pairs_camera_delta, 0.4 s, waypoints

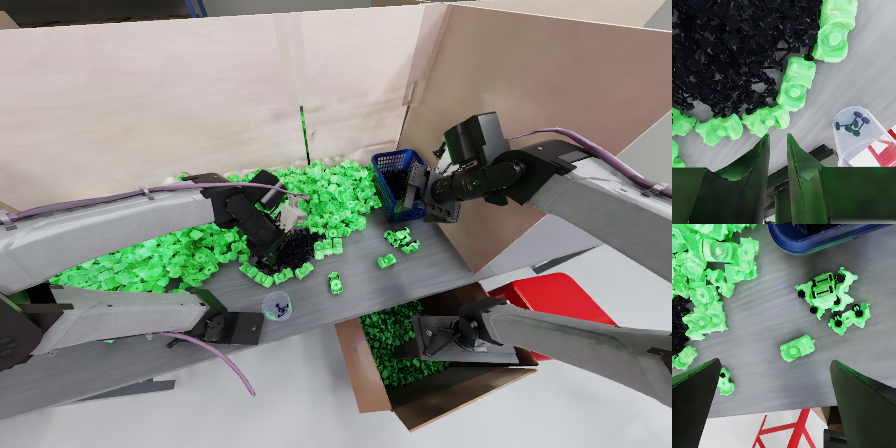R 199 -31 486, -21 5 98, 94 28 19, 87. L -181 96 523, 17 50 85, 72 52 -46, 14. Camera 569, -2 -61 -79

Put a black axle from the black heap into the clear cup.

R: position x=+0 y=+0 z=+0 rotation rx=+0.0 ry=+0.0 rz=+0.1 grip=+1 | L: position x=-2 y=-53 z=+33 rotation rx=-2.8 ry=+24.7 rz=+25.4 grip=-1
